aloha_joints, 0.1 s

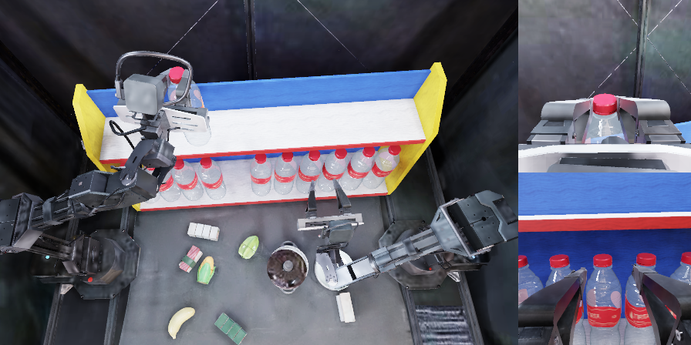R joints 17 3 37 -91 109 129, 129 -164 287, 98 4 21, 4 -100 0, 45. L joints 4 -7 -18 83 77 -64, 239 135 567, 98 -18 -1, -18 -98 -2, 23. Camera -169 -8 1038, 41 0 -91, -3 -100 -1
[0.079, -0.114, -0.318, 1.456, 1.339, -1.111, 0.36, 0.291, 0.044, 0.645, -1.587, 1.898, 2.245, 0.70]

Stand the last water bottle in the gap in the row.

[0.081, -0.101, -0.386, 1.467, 1.341, -1.075, 0.00, 0.291, 0.044, 0.645, -1.587, 1.898, 2.245, 0.70]
